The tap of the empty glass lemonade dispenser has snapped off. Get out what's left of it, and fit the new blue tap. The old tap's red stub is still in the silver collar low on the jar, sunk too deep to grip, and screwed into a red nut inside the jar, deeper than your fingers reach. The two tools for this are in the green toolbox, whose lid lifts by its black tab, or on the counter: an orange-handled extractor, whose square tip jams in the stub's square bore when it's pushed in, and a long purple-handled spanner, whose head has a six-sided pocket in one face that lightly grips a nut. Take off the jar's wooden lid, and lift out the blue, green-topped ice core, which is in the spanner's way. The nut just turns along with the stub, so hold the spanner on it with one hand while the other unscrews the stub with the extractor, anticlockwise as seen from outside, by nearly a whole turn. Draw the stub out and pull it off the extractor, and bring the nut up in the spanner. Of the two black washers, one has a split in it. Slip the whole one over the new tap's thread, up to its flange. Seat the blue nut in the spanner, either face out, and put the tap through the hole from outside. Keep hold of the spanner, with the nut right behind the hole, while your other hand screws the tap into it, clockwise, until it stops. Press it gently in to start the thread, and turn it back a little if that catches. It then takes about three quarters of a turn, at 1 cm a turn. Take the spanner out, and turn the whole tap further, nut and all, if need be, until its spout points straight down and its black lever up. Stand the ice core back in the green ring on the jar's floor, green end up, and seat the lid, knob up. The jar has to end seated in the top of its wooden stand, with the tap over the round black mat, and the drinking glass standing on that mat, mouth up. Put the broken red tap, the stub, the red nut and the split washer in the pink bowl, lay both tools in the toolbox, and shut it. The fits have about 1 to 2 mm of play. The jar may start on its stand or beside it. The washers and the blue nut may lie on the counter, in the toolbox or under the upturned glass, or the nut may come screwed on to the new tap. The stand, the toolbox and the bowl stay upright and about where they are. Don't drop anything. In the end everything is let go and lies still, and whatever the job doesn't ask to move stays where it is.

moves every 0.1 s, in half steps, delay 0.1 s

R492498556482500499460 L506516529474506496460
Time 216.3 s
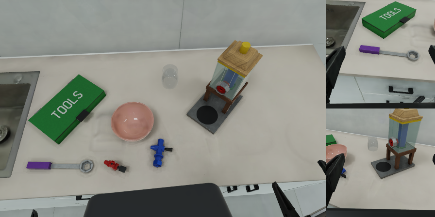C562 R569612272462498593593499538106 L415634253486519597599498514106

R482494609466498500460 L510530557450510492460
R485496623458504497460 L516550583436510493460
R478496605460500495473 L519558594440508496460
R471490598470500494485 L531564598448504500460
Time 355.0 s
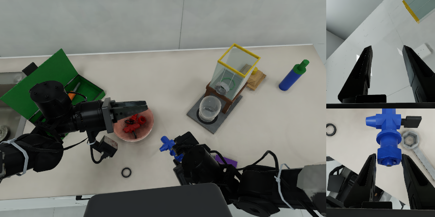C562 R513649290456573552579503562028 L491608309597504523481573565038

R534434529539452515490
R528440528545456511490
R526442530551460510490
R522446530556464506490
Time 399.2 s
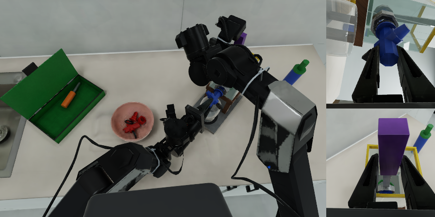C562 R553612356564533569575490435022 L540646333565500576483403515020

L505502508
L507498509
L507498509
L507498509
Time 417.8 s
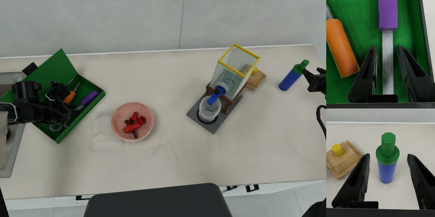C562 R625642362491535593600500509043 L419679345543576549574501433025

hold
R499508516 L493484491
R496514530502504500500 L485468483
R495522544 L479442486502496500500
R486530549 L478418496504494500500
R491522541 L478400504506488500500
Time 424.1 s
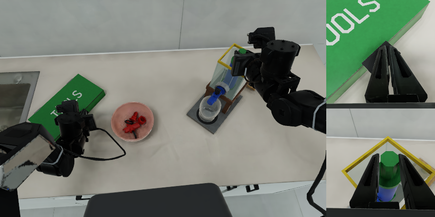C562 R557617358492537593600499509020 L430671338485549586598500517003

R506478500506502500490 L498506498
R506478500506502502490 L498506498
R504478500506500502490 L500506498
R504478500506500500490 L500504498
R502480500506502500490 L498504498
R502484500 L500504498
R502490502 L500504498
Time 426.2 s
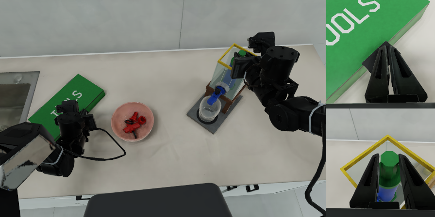C562 R557618358491533594600500509020 L430671338485549586598500517003

R502508500 L500504498
R500508500 L500504498
R500508500 L500504498
R500508500 L500504498
R500506500
R500506500
R500506500
R500504498 L500504498
hold
R502502500500500500519 L500488500500500500500
R500504500500500500519 L500470502
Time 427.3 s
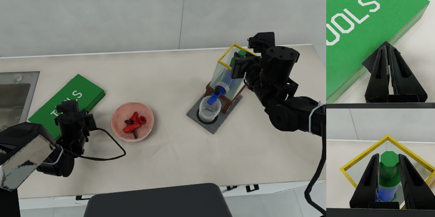C562 R557618358491532594600500510022 L430671338485550586598500517003

R501498480500500500515 L500450502
R503494462 L502430506506500498500
R516474451498494500500 L503436512512500497500
R524456450500486500500 L505446518516500495500
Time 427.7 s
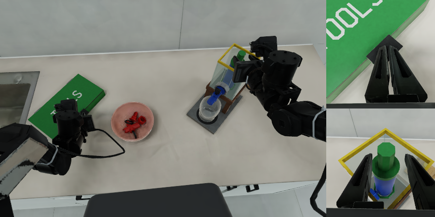C562 R558618353489534594599499512037 L429667335484554583598502517003

R551446460502478500509 L503464514512500497500
R570446469502470500509 L503468512510500499500
R589472490500468500505 L503468512510500499500
R596496509500466500500 L505466514512500497500
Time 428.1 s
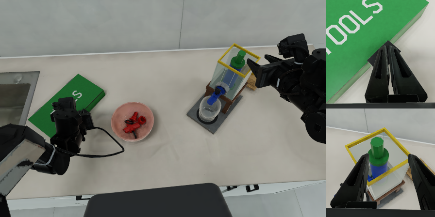C562 R567609346467532589594500535045 L429667336484554583598502517003

R594540529498470500500 L503472512510500497500
R585574544496472500500 L502482506
R568596551494474500500 L500492502
R560602554496480500500 L500496502
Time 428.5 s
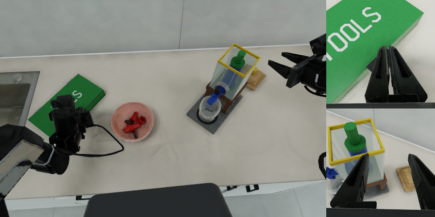C562 R582618352447533578583499556045 L429663337485550585598500518003

R548604556496482500500
R544606555496482502500
R538608555496484502500
R536612555496486502500
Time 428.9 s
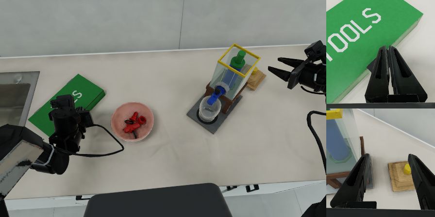C562 R589634361438533571575498566045 L429663337485550585598500518003

R530612552496486502500
R530610554496486502500
R528608554496486502500
R528606554498488500500
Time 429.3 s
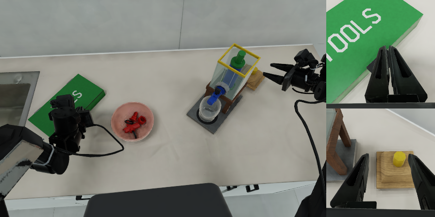C562 R595656373430534563566499575045 L429663337485550585598500518003

R518568533498494500500
R507532511
hold
R500490504
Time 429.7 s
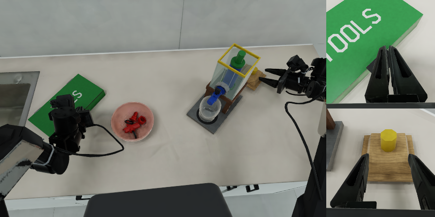C562 R598666376428535560565501576045 L429663337485550585598500518003

R500492502
R500496502
hold
hold
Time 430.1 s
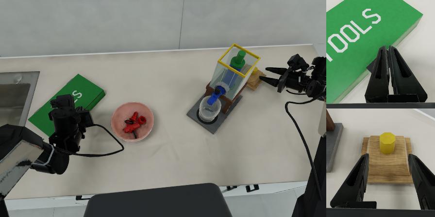C562 R598665377428535561565500576045 L429663337485550585598500518003

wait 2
R485510507
R473520514498502502500
R462522523
R452528527
R462522525
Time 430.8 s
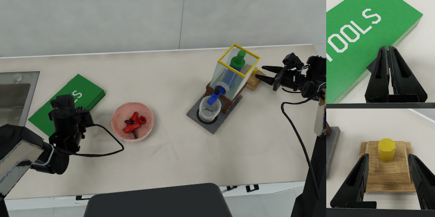C562 R593668381429534561565501576045 L429663337485550585598500518003

R472512520
R485508513
R489506507
R492506503500500500460
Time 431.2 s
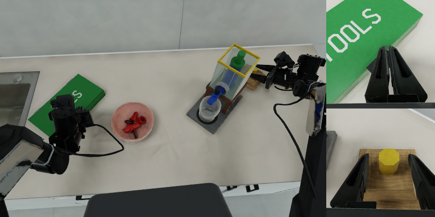C562 R590669383429534561565500576045 L429663337485550585598500518003

R494504502500500500460
R494504502500500500469
R496504500500500500479
R496504500500500500479
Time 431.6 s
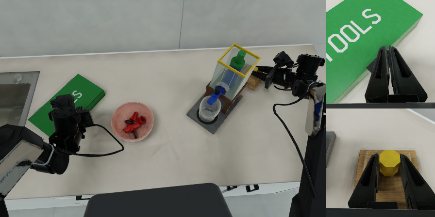C562 R589669384429534561565499576022 L429663337485550585598500518003

R496502500500500500479
R496504500
R496504500
R496504500
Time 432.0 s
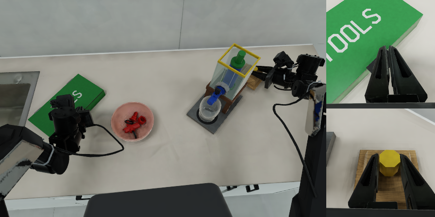C562 R589669384429534562565499576022 L429663337485550585598500518003

R498504500
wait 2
R500482498
R504462498
R511440487
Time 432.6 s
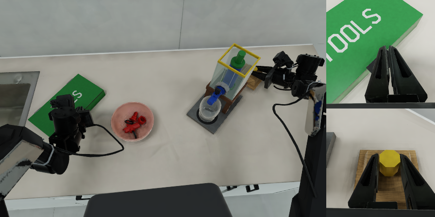C562 R589669383429535561565501576022 L429663337485550585598500518003

R522422480
R533400464508500499490
R548390451508502499490
R547384437506502498490
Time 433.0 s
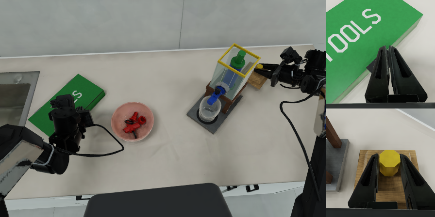C562 R592656377428535560565502576022 L429663337485550585598500518003

R539384429506502498490
R525380426508502499490
R515380425508502499490
R499380426508500499490
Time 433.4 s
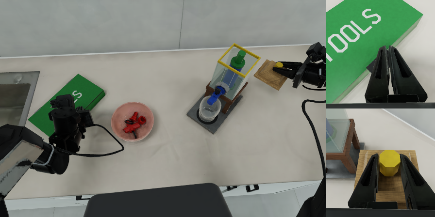C562 R596638363428534561565501576022 L429663337485550585598500518003

R489382425508500499490
R473384430508500499490
R463386433506502498490
R446390440506500498490
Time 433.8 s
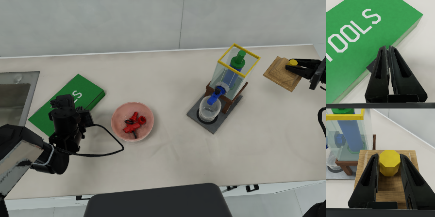C562 R592619350428533562565499576022 L429663337485550585598500518003

R432392447508498499490
R414402464510498499490
R408410475510498499490
R402424501512496499490
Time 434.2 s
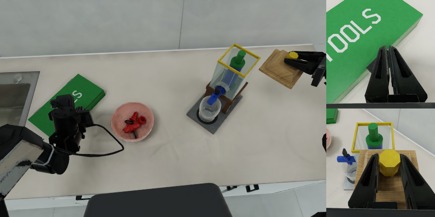C562 R577603343429532562566499575022 L429663337485550585598500518003

R402436523512496499490
R412462546512496499490
R423484561510496501490
R450512559506498500490
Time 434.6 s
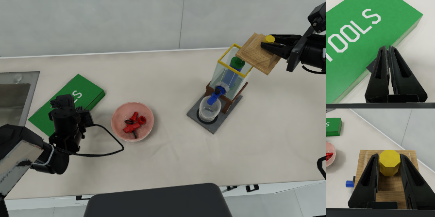C562 R559596351428529563565495576022 L429663337485550585598500518003

R466526550
R488534527
R495532510
R502516498
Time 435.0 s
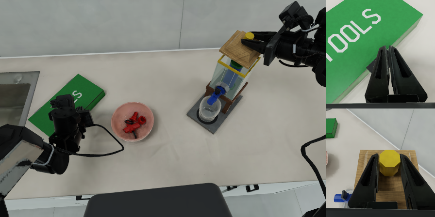C562 R555604358428529563564495576022 L429663337485550585598500518003

hold
R504486500
R504482500506500500490
R504484500
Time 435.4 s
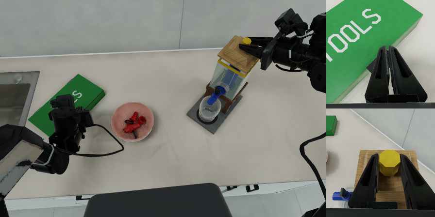C562 R555607358428530562564495577022 L429663337485550585598500518003

R504484500
R502488498
R502492498
hold
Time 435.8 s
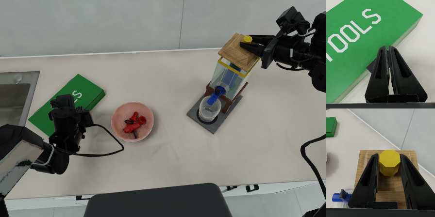C562 R555605357428528563564494577022 L429663337485550585598500518003

hold
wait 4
R502510502
R504520502
R504524502
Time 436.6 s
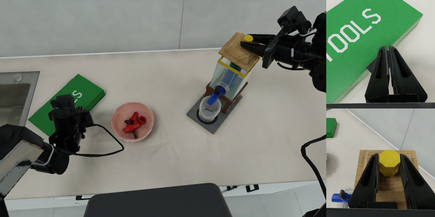C562 R555605358428527563564493577022 L429663337485550585598500518003

R502524500
R500514494
R501506488
R501502484
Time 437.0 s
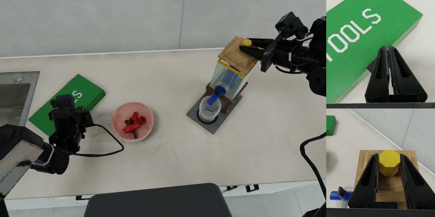C562 R555609357428528563564494577022 L429663337485550585598500518003

R501502484
R501508490
R500514496
R500520502492500499490
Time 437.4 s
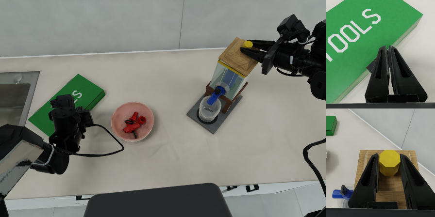C562 R555608355428527563564492576022 L429663337485550585598500518003

R499522508486500499490
R497522508484500499490
R497522510484500499490
R498518506488500497490
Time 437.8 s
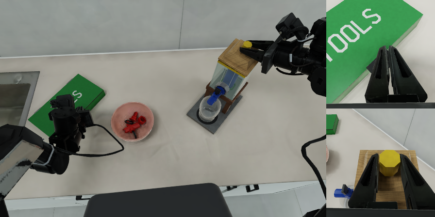C562 R555609356427531562564497577022 L429663337485550585598500518003

R498514504494500498490
R500510502
R500508500
R498508500
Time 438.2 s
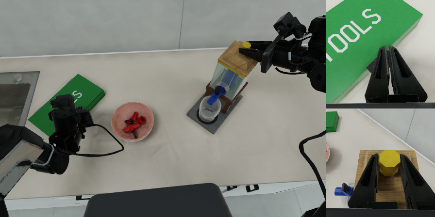C562 R555611357428533561564499577022 L429663337485550585598500518003

R498508500
R500508500
R500506500
hold
R500502500500500500519
R500502500500500500519
R498502500498500500515
R498502500
hold
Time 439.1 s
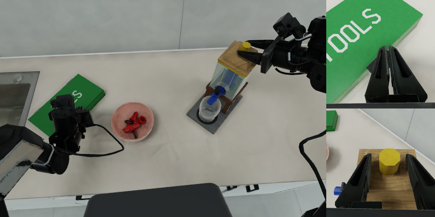C562 R556611357428534561564499577039 L429663337485550585598500518003

hold
hold
R511494489
R524490480
R536486473
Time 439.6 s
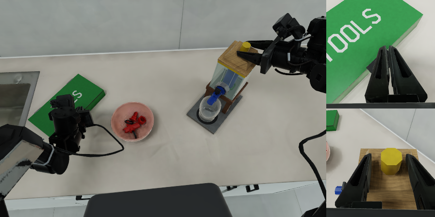C562 R556611355427534560563500577039 L429663337485550585598500518003

R544480469
R530486478
R515494491
R504498496
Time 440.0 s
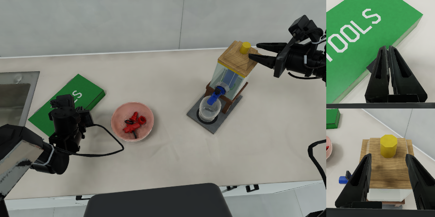C562 R562608352428534561564499577039 L429663337485550585598500518003

hold
hold
hold
R517494487 L503472492500500500540
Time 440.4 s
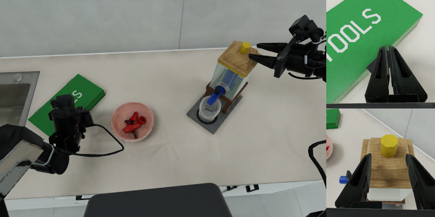C562 R562609351428534560564499577039 L429663337485550585598500518003

R532488474 L503444484500500500540
R527486482 L505448490502500500526
R523486484 L505452492502500500507
R521486481 L505464488
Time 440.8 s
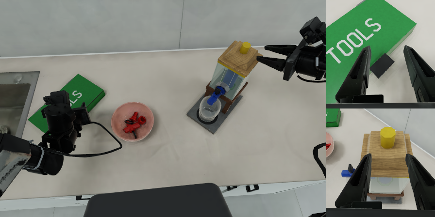C562 R566607348427534560563500577039 L430654335485550585598500518041

R525486482 L505458488
R521486485 L504458494
R517490487 L505472492
R511492493 L502482494
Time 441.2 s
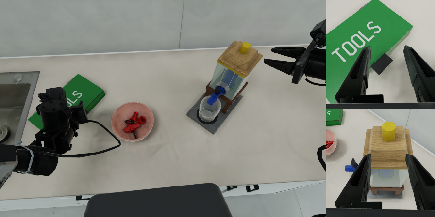C562 R570606344428534560564500577039 L430648333485550585598500518042

R508492495 L502486496
R508492495 L502486496
R510492495 L502484496
R511490493 L504482496
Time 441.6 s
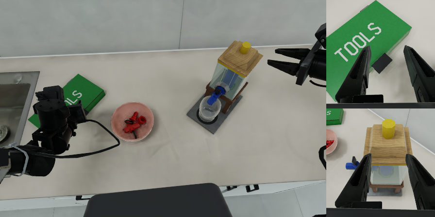C562 R571605343428534560564500577039 L430645332485550585598500518042

R509492493 L504484496
R508492495 L504488496
R504492498 L502494498
R502494500
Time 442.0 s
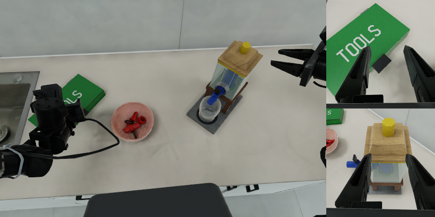C562 R572605342428534560564500577039 L430643332485550585598500518042

R502496500
hold
R502496500
hold
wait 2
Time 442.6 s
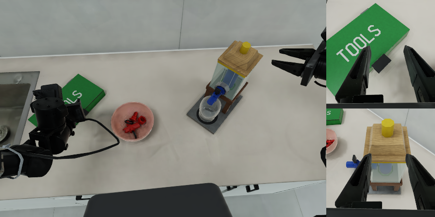C562 R573604342428534560564500577039 L430643332485550585598500518042

hold
hold
hold
hold
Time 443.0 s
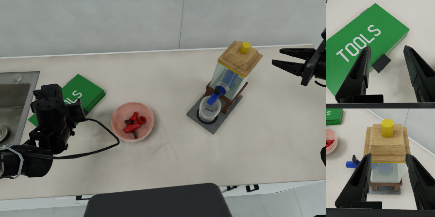C562 R573604342428534560564500577039 L431643332485550585598500518042

hold
hold
hold
hold
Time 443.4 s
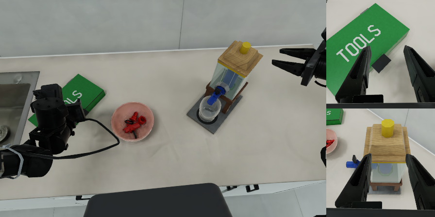C562 R573604342428534560564500577039 L431643332485550585598500518042

hold
hold
hold
hold
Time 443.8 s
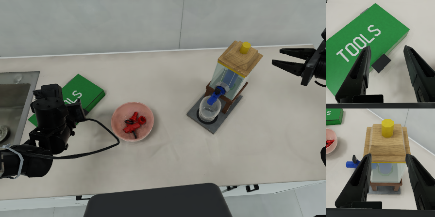C562 R573604342428534560564500577039 L431643332485550585598500518042

done
